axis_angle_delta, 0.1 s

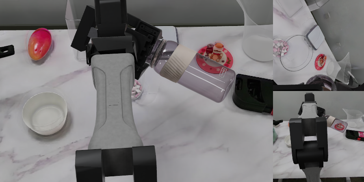R 425 -212 211, 60 -47 -65, 35 -57 74, 66. Camera -71 8 813, 55 -20 -81, -34 -94 0

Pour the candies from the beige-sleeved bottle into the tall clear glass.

position: -2.8 -1.1 1.4; rotation: 0.43 -0.88 -0.21 18.2; gripper: 2.5
